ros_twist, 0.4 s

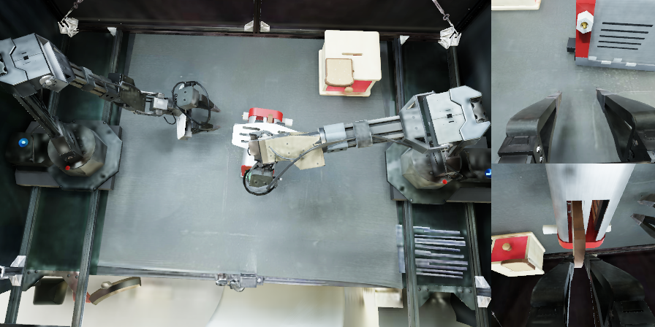R 41 -37 191, 49 -4 -87, 11 99 2, 10. L 114 103 55, 3 -88 -48, -100 -4 1, 41. Camera -277 1 1035, 26 2 -97, 4 -100 -1

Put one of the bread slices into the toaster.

right_twist: {linear: {x: -0.001, y: 0.001, z: -0.024}, angular: {x: 0.00, y: 0.00, z: 0.00}}
right_gripper: {position: 0.000}
left_twist: {linear: {x: 0.000, y: 0.000, z: 0.001}, angular: {x: 0.00, y: 0.00, z: 0.00}}
left_gripper: {position: 0.042}
